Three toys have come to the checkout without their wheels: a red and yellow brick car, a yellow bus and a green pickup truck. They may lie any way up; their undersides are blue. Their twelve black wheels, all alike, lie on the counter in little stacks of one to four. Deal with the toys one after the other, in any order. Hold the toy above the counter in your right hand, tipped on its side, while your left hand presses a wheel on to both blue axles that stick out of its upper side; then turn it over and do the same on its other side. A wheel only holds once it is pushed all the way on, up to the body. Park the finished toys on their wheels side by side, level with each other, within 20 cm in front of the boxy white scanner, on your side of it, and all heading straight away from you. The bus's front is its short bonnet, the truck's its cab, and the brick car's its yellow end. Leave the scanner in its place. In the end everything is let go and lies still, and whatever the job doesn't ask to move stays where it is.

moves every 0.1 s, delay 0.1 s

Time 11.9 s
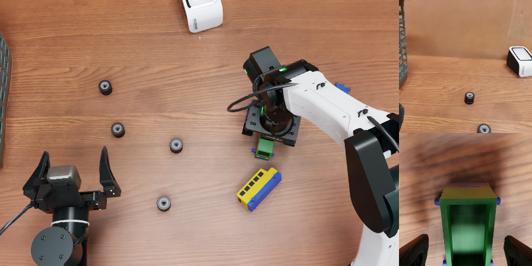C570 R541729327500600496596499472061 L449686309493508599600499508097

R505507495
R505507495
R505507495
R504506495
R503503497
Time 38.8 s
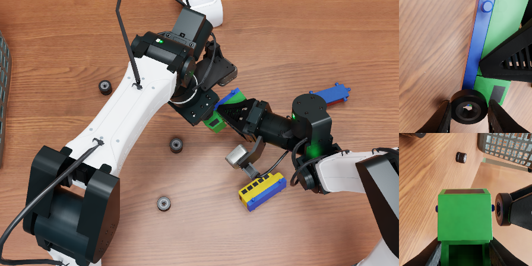C570 R514705338416525547471404500032 L504702332530595503564483425027

L501512500497500501500
L502511501497500500500
L502511502
L503514501497500499500
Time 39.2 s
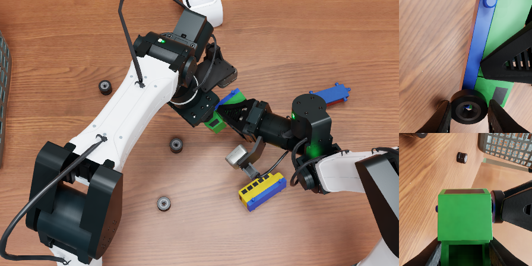C570 R514705338416526547471404500032 L504704332529596501564481425027

R500498500 L503513501497500499500
R500497500 L502511500496500500500
R500497500 L502509500497500500500
R500497500 L501506500
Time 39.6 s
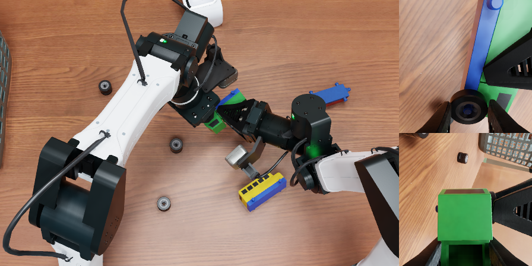C570 R514705338416526547470405500032 L505706332529596500563480425027

R500497500 L501506500
R500497500 L501506500
R500497500 L501506500
R500497500 L501505500
R499496500 L500504500
R499496500 L500504499
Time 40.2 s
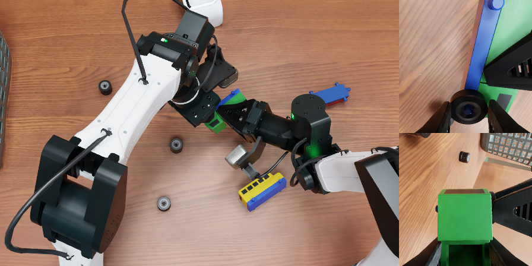C570 R515706338416527548470405501032 L505706332529596499563480425027

R499496499 L500503499
R499496499 L500503499
R499496499 L499501499
R499496499 L499500499
R499496499 L499500499499500500529
R499496499 L499500499499500500529
R499498499 L497491498499500500515
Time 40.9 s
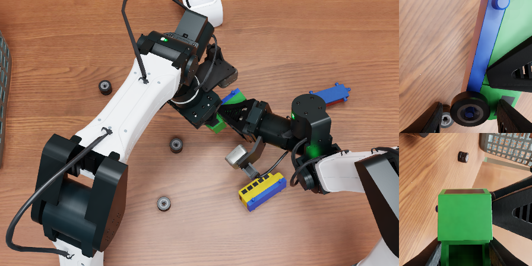C570 R514705338416526547470405500032 L505707332530596499564479426055

L495484498
L491474499
R501503501 L488466500
R501507501 L485471490504498502500
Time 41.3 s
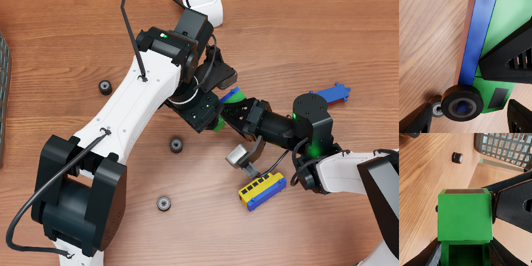C570 R514703338415524547472404498032 L504703328528596492563475426055

R501508501 L480475480505496504500
R501508501 L480479477505496505500
R501507501 L478489473505495507500
R501507501 L477501471504493509500
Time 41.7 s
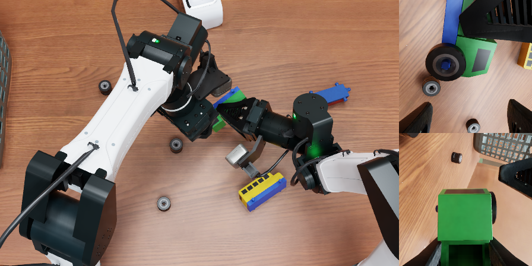C570 R514703338415524547472404498032 L500701323526596492564476427055

R501507501 L476509467504492511500
R501507501 L482504477505494509500
R501506501 L481505479506493509500
R501505500 L480510480507493509500
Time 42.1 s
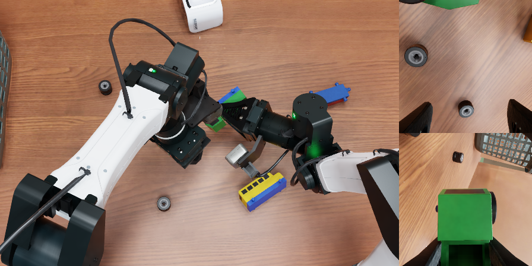C570 R514704338415525547472404499032 L495705312519598490569480431055

R500502500 L478515473506492511500
L481509481506493509500
L481510482507493509500
L481513481508493509500
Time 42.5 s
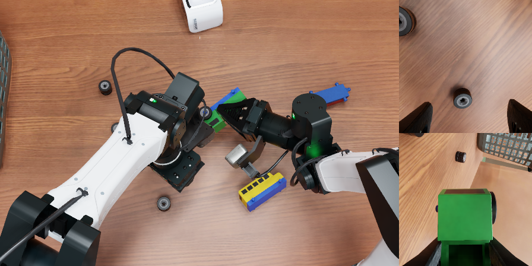C570 R514704338416525547471404500032 L491712302511599490573485434055

L479517475507493511500
L482511482507494509500
L485512490508494508500
L488513497508495506500
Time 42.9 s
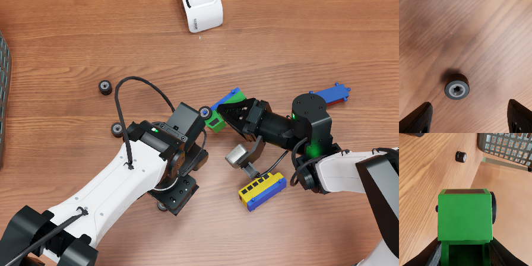C570 R514704338416525547471404500032 L487720293504600492576492436055

L488515497507496506500
L488513498507496505500
L489510498506497505500
L490506500505497505500
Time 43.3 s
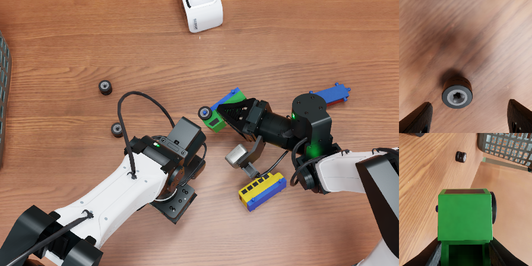C570 R514704338416525547471404499032 L486725291501600493578495437055

L492504502505497504500
L493506504505497503500
L493508502504497503500
L493508502503497503500
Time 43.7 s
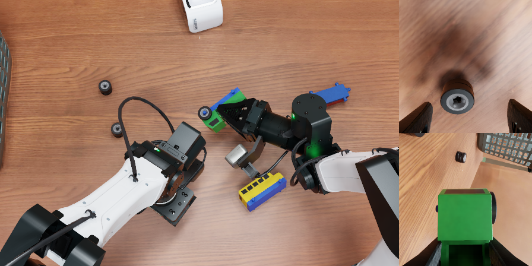C570 R514704338416525547471404499032 L486727291501600495578496438055

L493508502503497503500
L493505502504497503500
L492502502504498503500
L493500503504498503500
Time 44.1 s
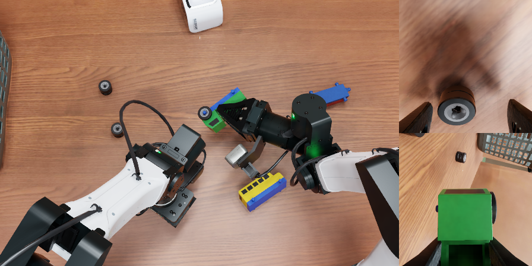C570 R514704338416525547471404499032 L485730290501600494579496439055

L493499503504498503500
L493499503504498503500
L493499503504498503500
L495499504504498502500
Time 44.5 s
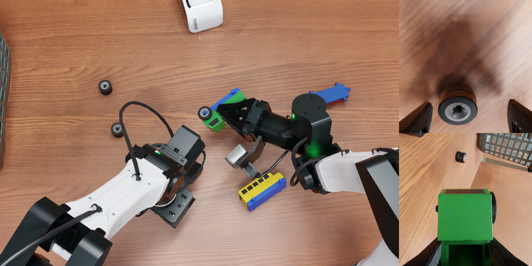C570 R514704338416525547471404499032 L485730290500600494579497439055

L497497504503499501500
L499497503
L500497502
L500497501
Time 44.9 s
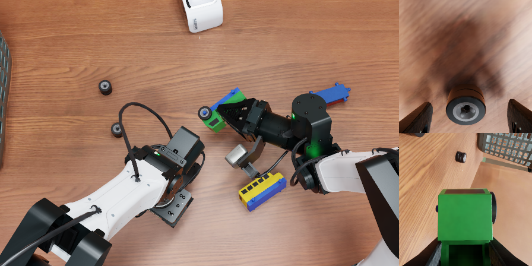C570 R514704338416525547471404499032 L484730291498600497580500440055

hold
hold
hold
hold
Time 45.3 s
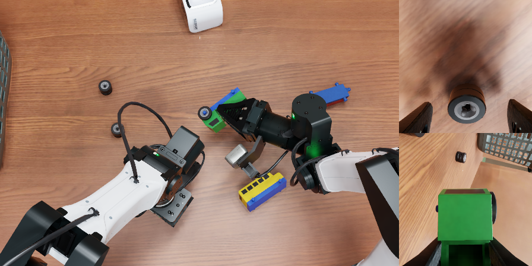C570 R514704338416525547471404499032 L484730291498600498580500440055

L500500499500500500495
L500500499500500500495
L500500499500500500494
L500500500500500500494
L500500500500500500494
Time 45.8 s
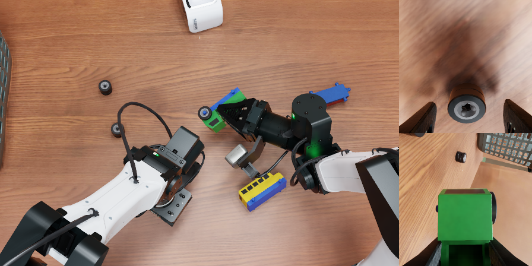C570 R514704338416525547471404499032 L484730291498600498580500440048

L500500500500500500494
L500500500500500500494
L500500500500500500494
L500500500500500500494
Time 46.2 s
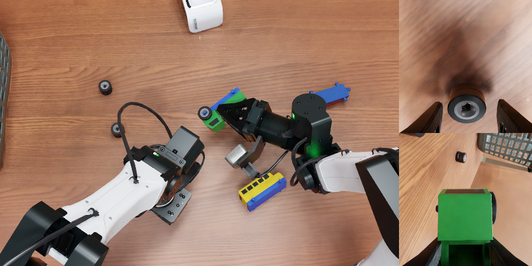C570 R514704338416525547471404499032 L484730291498600498580500440038

L500500500500500500494
L500500500500500500494
L500500500500500500494
L500500500500500500494
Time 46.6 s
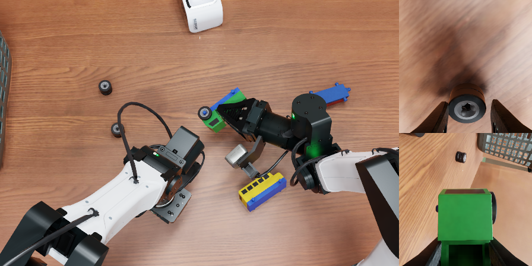C570 R514704338416525547471404499032 L484730291498600498580500440029

L500500500500500500494
L500500500500500500494
L500500500500500500495
L500500500500500500495
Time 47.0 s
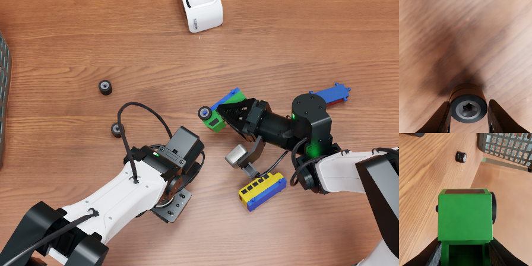C570 R514704338416525547471404499032 L484730291498600498580500440027

L505493507503500498507
L510485514506500495500
L509472516503498496500
L507462517498496498500
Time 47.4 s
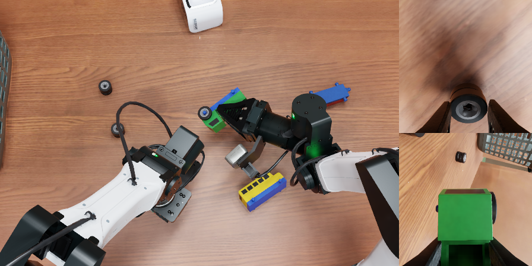C570 R514704338416525547471404499032 L484727292499600499580500440027

L515456535500494495500
L523456551502491490500
L528459559502490488500
L527463557500489488500
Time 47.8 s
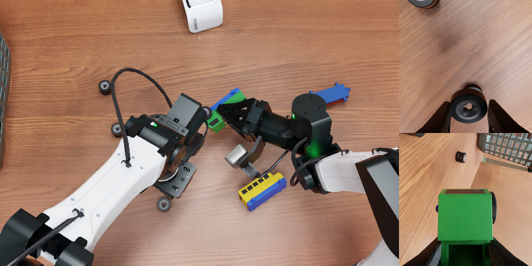C570 R514704338416525547471404499032 L488714302503600500584498445027

L527463556499489488500
L527462556499489488500
L528463557499490487500
L529464557499490487500
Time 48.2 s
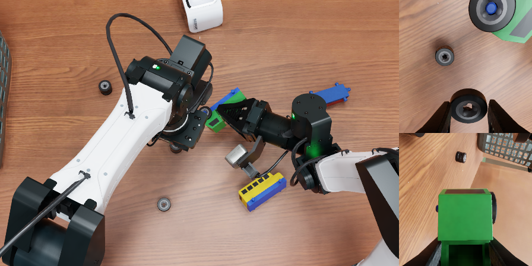C570 R514704338416525547471404499032 L496699322513599502589489456027

L531472549499490488500
L533480541499491488500
L533486533498491489500
L525492522498494492500
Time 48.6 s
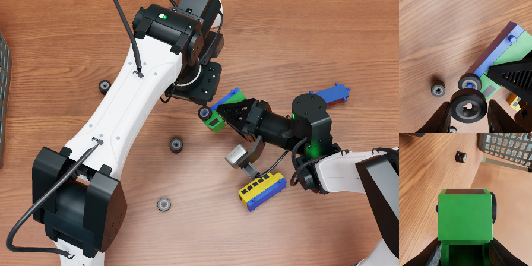C570 R514704338416525547471404499032 L503690335522597505591481463027

L526502512498495493500
L526508505497496494500
L529511504498497494500
L528512504498498495500
